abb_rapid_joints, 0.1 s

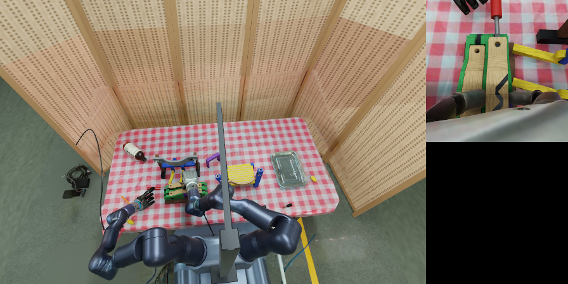R joints 137 -113 0 -63 57 58 -28, 378 180 105, 0 57 -82, 100 2 1, 25, tips -10 93 117, -27 114 147, -30 76 98, -43 78 82, -58 81 72. L joints 6 -91 -72 -82 -85 34 84, 376 353 87, 81 -58 5, 23 24 -94, 19, tips -3 93 114, 16 110 146, 17 78 90, 32 83 76, 51 85 69. Camera -151 23 1282, 56 -2 -83, -7 -100 -2
T_ROB_R: MoveAbsJ [137.3,-112.8,0.1,-63.4,57.0,58.3,-27.5], vmax, fine, tool0;
T_ROB_R: g_MoveTo 24.7;
T_ROB_R: Set_thumb [-10.1,92.5,117.5];
T_ROB_R: Set_index [-27.2,114.2,147.2];
T_ROB_R: Set_middle [-29.7,76.4,97.7];
T_ROB_R: Set_ring [-42.9,78.3,81.5];
T_ROB_R: Set_little [-58.4,81.2,72.2];
T_ROB_L: MoveAbsJ [5.7,-91.2,-72.1,-81.9,-85.2,34.2,84.4], vmax, fine, tool0;
T_ROB_L: g_MoveTo 19.1;
T_ROB_L: Set_thumb [-3.4,92.5,114.3];
T_ROB_L: Set_index [15.5,109.6,145.5];
T_ROB_L: Set_middle [16.8,78.3,90.4];
T_ROB_L: Set_ring [31.8,83.4,75.8];
T_ROB_L: Set_little [50.5,85.5,68.5];

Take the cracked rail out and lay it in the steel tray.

T_ROB_R: MoveAbsJ [137.3,-113.0,0.1,-63.4,56.9,58.5,-27.4], vmax, fine, tool0;
T_ROB_R: g_MoveTo 0.0;
T_ROB_R: Set_index [-27.2,114.1,147.2];
T_ROB_R: Set_little [-58.4,81.2,72.0];
T_ROB_L: g_MoveTo 0.0;
T_ROB_L: Set_thumb [-3.4,92.4,114.6];
T_ROB_L: Set_index [15.5,109.5,145.5];
